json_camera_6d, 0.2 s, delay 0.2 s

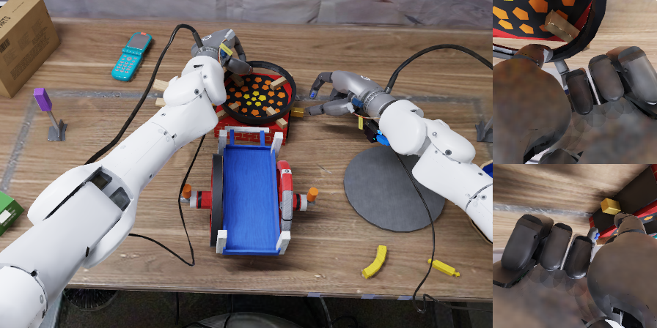R 141 -131 1038, -58 30 75, -32 77 -55, 29, tips -52 -141 238, -50 -180 238, -21 -141 139, -5 -146 136, 10 -155 126. L 1 -223 1080, 42 28 86, -47 -75 47, 7, tips -40 155 222, -42 170 222, -19 147 133, 3 148 132, 18 156 121. Camera 848, 1 -56 -83
{"right": {"position": [0.141, -0.131, 1.038], "rotation": [0.749, 0.563, 0.350, -0.319, 0.769, -0.555], "gripper": 0.029, "thumb": [-0.052, -0.141, 0.238], "index": [-0.050, -0.180, 0.238], "middle": [-0.021, -0.141, 0.139], "ring": [-0.005, -0.146, 0.136], "little": [0.010, -0.155, 0.126]}, "left": {"position": [0.001, -0.223, 1.080], "rotation": [-0.775, 0.603, 0.187, -0.467, -0.747, 0.472], "gripper": 0.007, "thumb": [-0.040, 0.155, 0.222], "index": [-0.042, 0.170, 0.222], "middle": [-0.019, 0.147, 0.133], "ring": [0.003, 0.148, 0.132], "little": [0.018, 0.156, 0.121]}}

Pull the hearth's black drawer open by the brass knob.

{"right": {"position": [0.132, -0.131, 1.043], "rotation": [0.831, 0.471, 0.296, -0.268, 0.805, -0.529], "gripper": 0.030, "thumb": [-0.052, -0.141, 0.238], "index": [-0.050, -0.180, 0.238], "middle": [-0.021, -0.141, 0.139], "ring": [-0.005, -0.146, 0.136], "little": [0.010, -0.155, 0.126]}, "left": {"position": [0.000, -0.223, 1.080], "rotation": [-0.776, 0.602, 0.186, -0.467, -0.748, 0.471], "gripper": 0.000, "thumb": [-0.040, 0.155, 0.222], "index": [-0.042, 0.170, 0.222], "middle": [-0.019, 0.147, 0.133], "ring": [0.003, 0.148, 0.132], "little": [0.018, 0.156, 0.121]}}
